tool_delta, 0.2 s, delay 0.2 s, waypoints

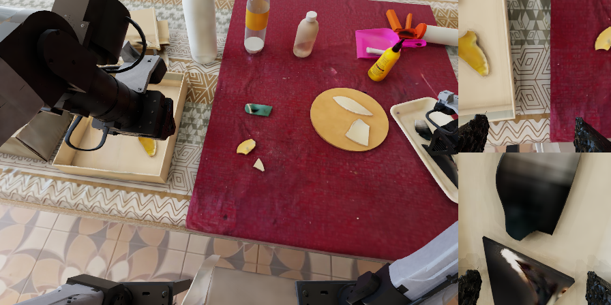R 537 530 277, -2 100 -1, 94 2 34, 75. L -135 366 232, 19 94 27, 97 -13 -20, 62. Camera 552, 0 90 44, 100 0 0

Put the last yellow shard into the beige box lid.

R507447401505520513501 L525583583505464551492
